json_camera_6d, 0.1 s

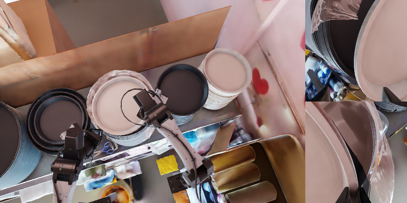R -18 58 1074, -14 5 99, 88 47 10, 9. L -228 141 1016, 24 -30 92, 54 -75 -38, 49. Camera 1545, 0 -27 -96
{"right": {"position": [-0.018, 0.058, 1.074], "rotation": [0.457, -0.883, 0.112, 0.879, 0.467, 0.098], "gripper": 0.009}, "left": {"position": [-0.228, 0.141, 1.016], "rotation": [-0.808, -0.589, 0.023, 0.537, -0.751, -0.383], "gripper": 0.049}}

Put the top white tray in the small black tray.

{"right": {"position": [-0.018, 0.057, 1.074], "rotation": [0.457, -0.883, 0.112, 0.879, 0.467, 0.099], "gripper": 0.000}, "left": {"position": [-0.218, 0.130, 1.047], "rotation": [-0.811, -0.586, 0.000, 0.538, -0.744, -0.396], "gripper": 0.050}}
